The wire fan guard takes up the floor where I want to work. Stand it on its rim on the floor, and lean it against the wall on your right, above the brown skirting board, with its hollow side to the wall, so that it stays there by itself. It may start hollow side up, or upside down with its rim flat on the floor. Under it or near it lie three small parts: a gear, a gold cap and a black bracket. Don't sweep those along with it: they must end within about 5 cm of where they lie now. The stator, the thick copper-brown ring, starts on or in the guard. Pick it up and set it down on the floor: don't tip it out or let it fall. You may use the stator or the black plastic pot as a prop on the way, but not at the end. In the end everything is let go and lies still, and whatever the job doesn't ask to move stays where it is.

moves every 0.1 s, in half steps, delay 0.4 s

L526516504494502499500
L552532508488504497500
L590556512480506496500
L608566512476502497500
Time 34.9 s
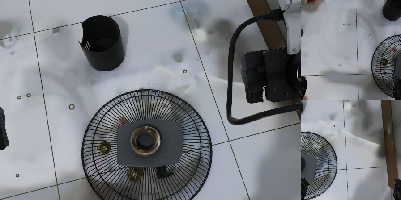C567 R547621314492588547599499517095 L436619293491587549598498520094

L616572514474498496500
L613574517474494496500
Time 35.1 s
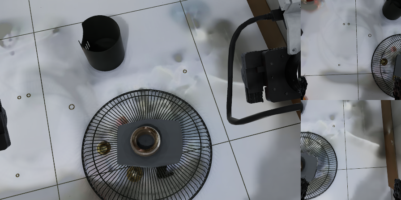C567 R547621314492588547599499517095 L438620293492587548598499518094

L610580521472490498494
L612582521472490498494
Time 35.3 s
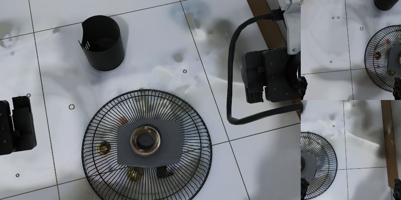C567 R547621314492588547599499517095 L447625294497590543599498512094

L614580520472490498500
L615578518472492496500
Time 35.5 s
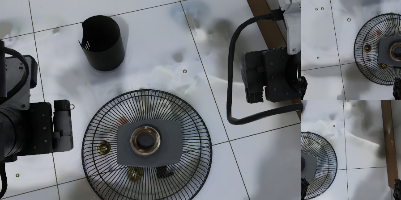C567 R547621314492588547599499517095 L459631295500593536600497508094

L605586517476492497500
L596594518479494495500
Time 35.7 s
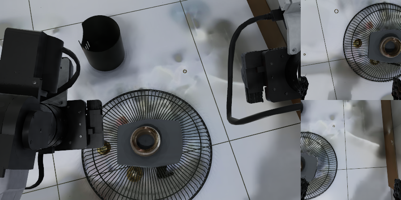C567 R547621314492588547599499517095 L469637296501596527600497506090

L569596513485492495500
L549602509489494495500
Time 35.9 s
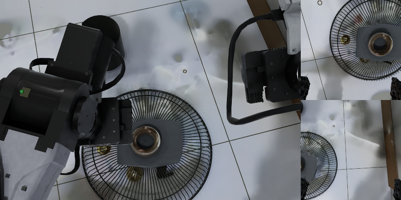C567 R547621314492588547599499517095 L479644298502598519600497505089

L527584506493494496500
L519562506497496495500
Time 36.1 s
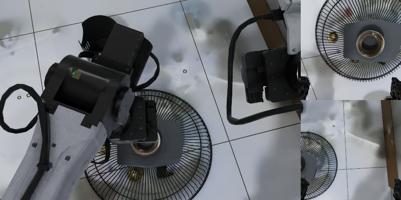C567 R547621314492588547599499517095 L488652300501599513600498505089

L515534507499496496500
L512518503
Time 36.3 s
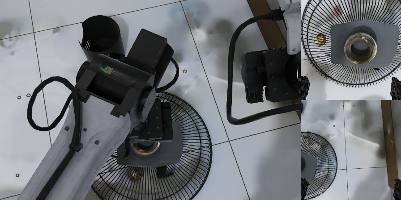C567 R547621314492588547599499517095 L493660301501600509600498505089

L509510498
L506510491494500499500
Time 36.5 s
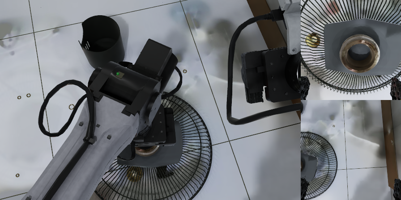C567 R547621314492588547599499517095 L494666301501600507600499507089

L505510489492500498500
L505510489494500499500
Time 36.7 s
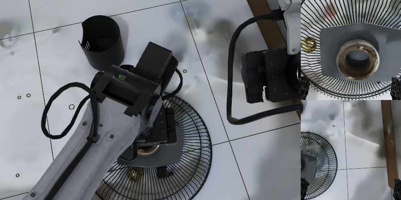C567 R547621314492588547599499517095 L494668302502600509600498507089

L505508489494500499500
L503508488494500501500
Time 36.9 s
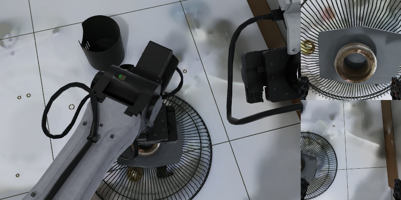C567 R547621314492588547599499517095 L495668303502599510600497508089

L503506488494500501500
L502506490494500501500
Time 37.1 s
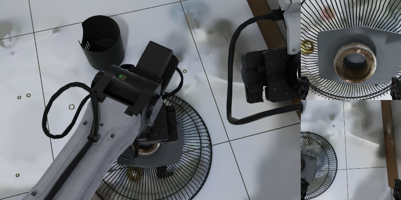C567 R547621314492588547599499517095 L495669303503600509600497508089

L502506490494500501500
L502506490494500501500
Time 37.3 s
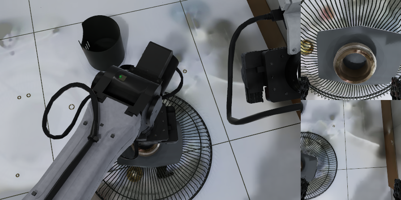C567 R547621314492588547599499517095 L495669303503600509600496508089

L502506490
L502504490
L502504490
L501500494
L501500494
L499500494
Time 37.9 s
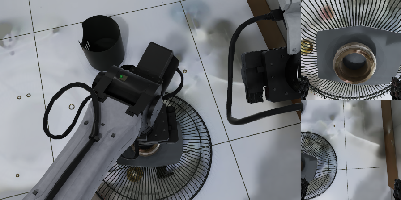C567 R547621314492588547599499517095 L495669303503600509600497508089

L499500494
L499500494
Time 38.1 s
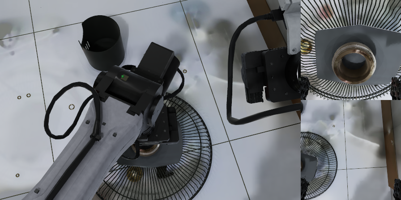C567 R547621314492588547599499517095 L496670302503600508600496508089

L499500494
L499500494
L499500494
L499500496
L499500496
L502512492
L505522487498504502500
R498520518493490494500 L507538487
R496540538486482489500 L510548494498504500500
R492574564475466482500 L509546506
R488596579470454477500 L510544512
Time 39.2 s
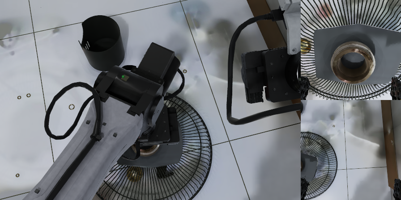C567 R547621314492588547599499517095 L496670302503600507600497508089

R487604583471446475500 L509532514507500497500
R488602581473442473500 L507524514507500497500
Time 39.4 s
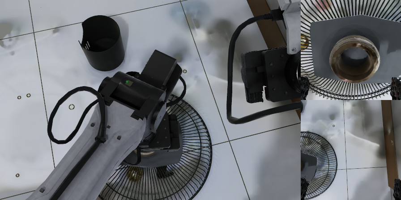C567 R547622315492589546598499518095 L496674299502600505600498506089

R486602573477438474500 L505514513507500497500
R485604566477438476500 L503508513
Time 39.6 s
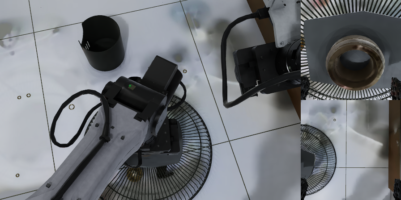C567 R546630320491593536596499526095 L496677299502600504600498506089

R487604550476440480500 L502506509504500499463
R488600542477444483500 L501504506502500498463
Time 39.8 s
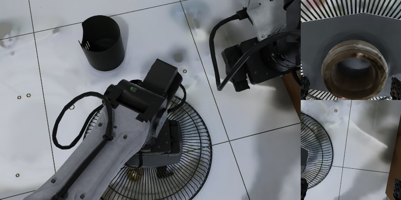C567 R544640326491597524592498539095 L497680299502600504600498506089

R491576529483454486500 L501504506502500498482
R493554521488462489500 L500504508504500501493
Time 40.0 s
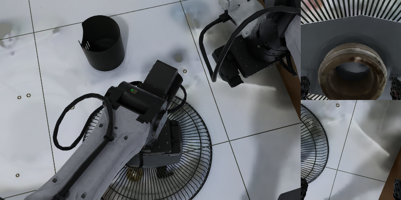C567 R543650331493599515585498552095 L497681300503600505600497506089

R499524514494474492500 L500504508504500501493
R500506510497484495500 L500504508502500500492
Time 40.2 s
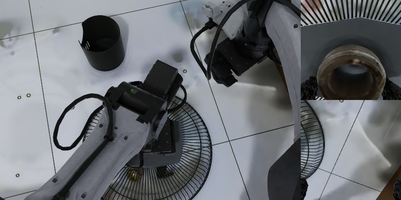C567 R541660335496600506577500564095 L497681300503600506600497506065

R503498507499490496500 L499504506
R502500502499494496500 L499504506
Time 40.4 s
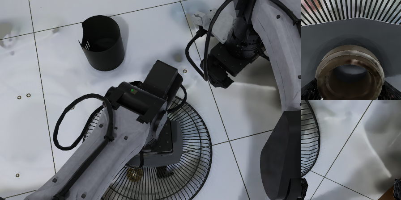C567 R540667337498600500570501572095 L497681300503600506600497506060

R502502500497496495500 L500504508
R502502498497496495500 L500504508
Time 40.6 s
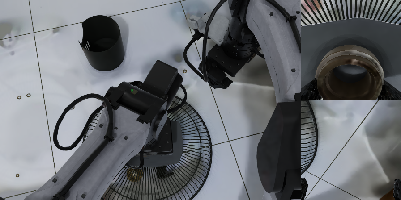C567 R540669338498600499566502575095 L497681300503600506600497506060

R500502498497496497500 L500504508
R500502498497496497500 L500504508
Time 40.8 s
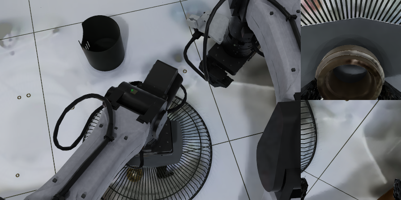C567 R540669339498600500565501576095 L497681300503600506600497506060

R500502498497496497500 L500504508
R501502496497496497500 L500504508
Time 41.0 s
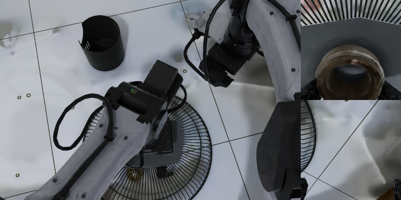C567 R540669339499600500564500577095 L497681300503600506600497506060

R501502496495496497500 L499504506
R501502496497498497500 L499504506
L499504506
R501502496 L499504506
R501502496 L499504506
R501502496 L501504506
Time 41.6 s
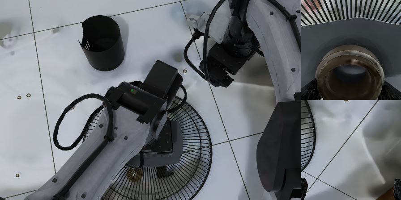C567 R540669339499600501564500577095 L497681300503600506600497506060

L501504504
R499502496 L501504504
R499502496 L501504504
R499500494 L501504504
R501498494 L501504504
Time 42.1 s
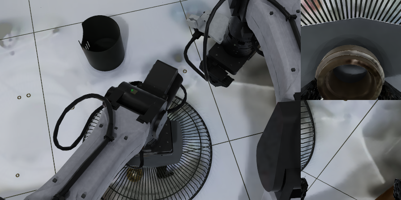C567 R540669339499600501564500577095 L497681300503600506600497506060

R501498494 L501504504
R494506482496488499500 L493482505
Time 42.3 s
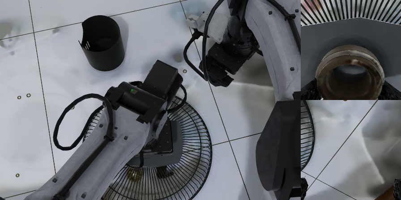C567 R540669339500600500564500577095 L497681300503600506600497506060

R488512471496478499500 L484462507502498500490
R478522452496464499500 L451440509502488500490
R471526438500454500500 L419420514502476498490
R469514438506448501500 L380422514504462499490
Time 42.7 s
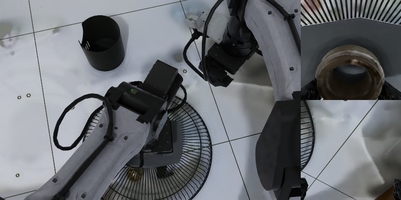C567 R540669339500600500563500577095 L497681300503600506600497506060

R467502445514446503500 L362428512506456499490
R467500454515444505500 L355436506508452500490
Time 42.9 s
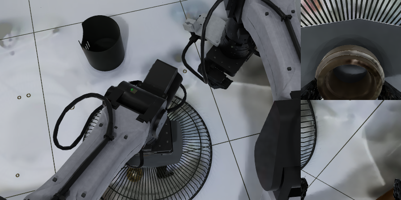C567 R539671337500600498559502581095 L497681301503600505600497507060

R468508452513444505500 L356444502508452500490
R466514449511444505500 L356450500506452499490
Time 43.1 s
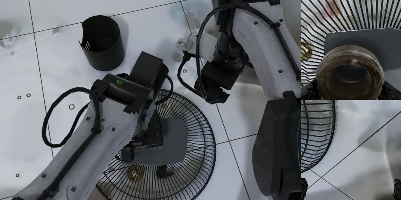C567 R537676331501600492549506587095 L490679303502600504599497516060

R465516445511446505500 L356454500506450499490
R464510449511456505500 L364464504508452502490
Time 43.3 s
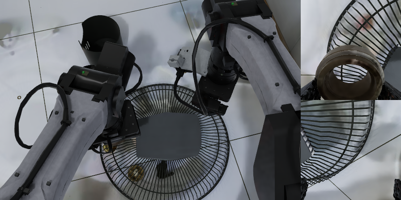C567 R534678326502600493537506593095 L478677305501600504595498530060

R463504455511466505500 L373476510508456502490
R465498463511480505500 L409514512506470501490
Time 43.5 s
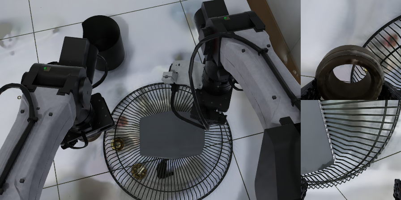C567 R531680321502600494523505597095 L465676307501600505590498544060

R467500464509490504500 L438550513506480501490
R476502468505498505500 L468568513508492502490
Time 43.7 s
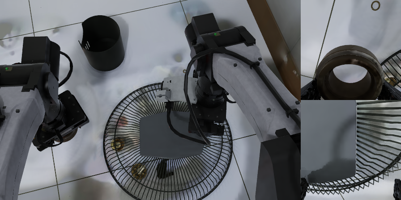C567 R528682316502600494509505599095 L453676307500600504582498558060

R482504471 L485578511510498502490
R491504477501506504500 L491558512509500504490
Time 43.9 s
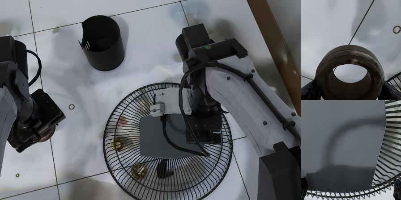C567 R525683313502600497500503600095 L442677307499600504574498568060

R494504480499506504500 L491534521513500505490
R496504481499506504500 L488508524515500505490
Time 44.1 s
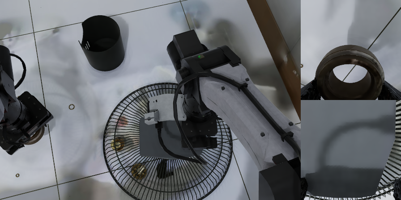C567 R523682311502600499495501600095 L437682307499600503570498572060

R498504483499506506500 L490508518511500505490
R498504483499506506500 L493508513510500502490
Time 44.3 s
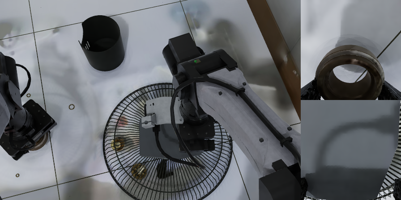C567 R522682311502600500494500600095 L438691306500600501569499572060

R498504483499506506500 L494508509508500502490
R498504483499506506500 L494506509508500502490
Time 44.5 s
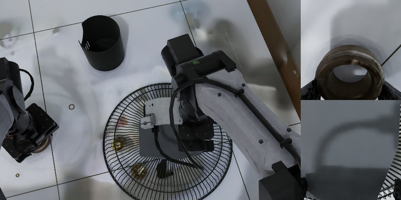C567 R521682310503600500495500600095 L437693306500600502569499572060

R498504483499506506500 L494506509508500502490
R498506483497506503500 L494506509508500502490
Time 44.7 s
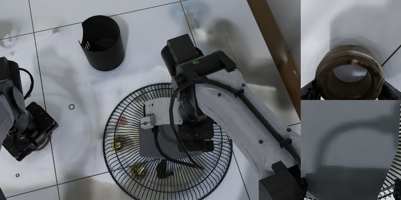C567 R521682310503600500495500600095 L437694307499600504569498572060

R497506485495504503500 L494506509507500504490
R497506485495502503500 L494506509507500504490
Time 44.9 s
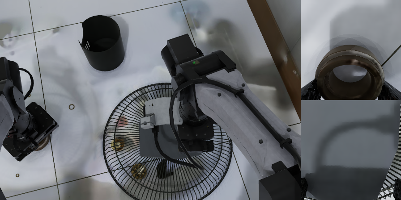C567 R521682310503600501495499600095 L437694307499600504569498572060

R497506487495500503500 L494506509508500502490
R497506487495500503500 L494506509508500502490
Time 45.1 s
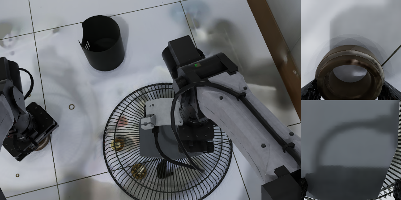C567 R521682310502600502496498600095 L437694307499600504569498572060

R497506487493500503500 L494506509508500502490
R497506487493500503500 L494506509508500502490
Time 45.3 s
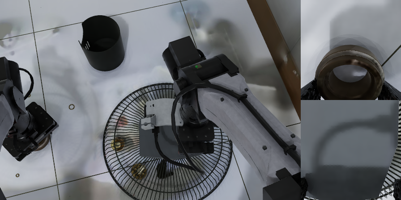C567 R522682310502600502497498600095 L437694307499600504569498572060

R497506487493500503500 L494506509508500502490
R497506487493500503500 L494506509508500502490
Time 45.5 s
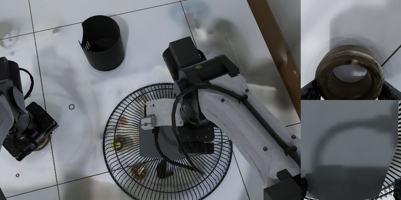C567 R522682310501600503497497600095 L437694307499600504569498572060

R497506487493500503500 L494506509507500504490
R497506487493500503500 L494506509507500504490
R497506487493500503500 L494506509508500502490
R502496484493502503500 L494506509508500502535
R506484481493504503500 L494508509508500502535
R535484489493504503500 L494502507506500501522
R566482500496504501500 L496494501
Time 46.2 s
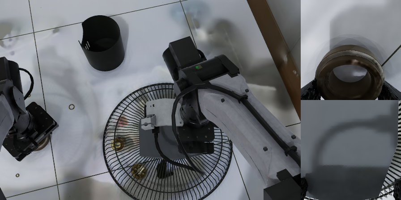C567 R522682310501600503497497600095 L437694307499600504569498572060

R592484512 L497472495
R601486515 L497452493
